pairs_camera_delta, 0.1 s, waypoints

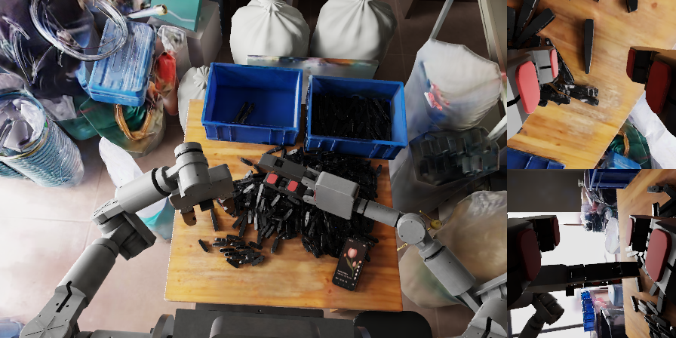R 43 5 1228, -88 -33 33, 15 47 87, 106. L -146 146 1299, 0 42 91, -96 26 -12, 106. Camera 1291, 0 -41 -91

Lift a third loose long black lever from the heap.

R: position x=-3 y=-3 z=-6 rotation rx=+0.1 ry=+0.1 rz=+0.3 grip=-1 | L: position x=+2 y=+0 z=+0 rotation rx=+0.0 ry=+0.8 rz=+1.7 grip=-5
